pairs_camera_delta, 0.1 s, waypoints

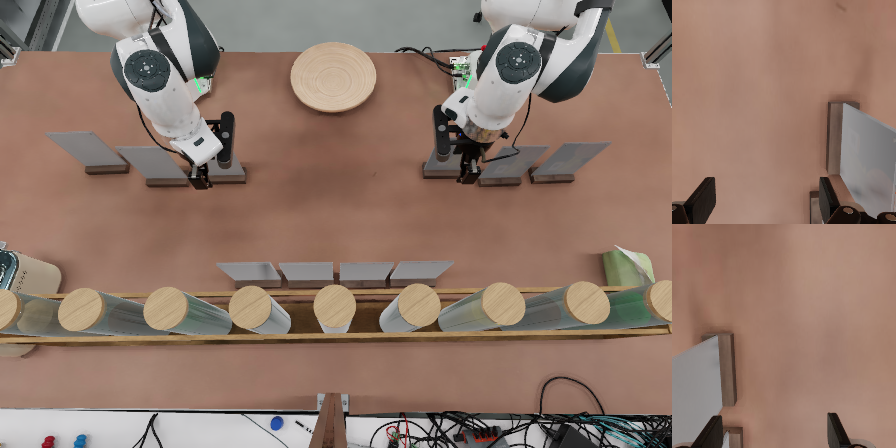R -314 -129 902, -5 34 94, 3 94 -34, 75. L 308 -143 909, 4 33 94, 1 -95 33, 76. Camera 1046, 0 -35 -94

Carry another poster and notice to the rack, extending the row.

R: position x=-27 y=-72 z=+32 rotation rx=-0.5 ry=+3.1 rz=-0.1 grip=+1 | L: position x=+23 y=-67 z=+28 rotation rx=-1.5 ry=-3.2 rz=+0.0 grip=-1
